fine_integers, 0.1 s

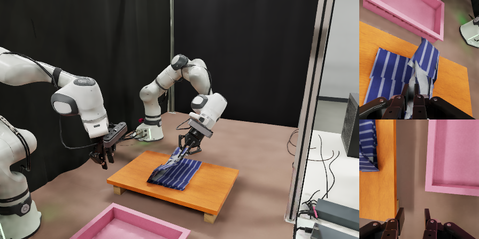R 283 -305 257, 0 21 -98, -1 -98 -21, 35. L 469 -15 194, -36 -60 -72, -85 -11 51, 12. Camera 948 -1052 768, -40 86 -32, 91 42 0
28255,-30467,25692,-29323,87,25,3463,46940,-1517,19424,19021,-14157,990,1153

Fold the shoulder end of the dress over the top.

28281,-30452,25697,-29307,72,44,3396,50186,-1979,14908,19628,-13467,400,339
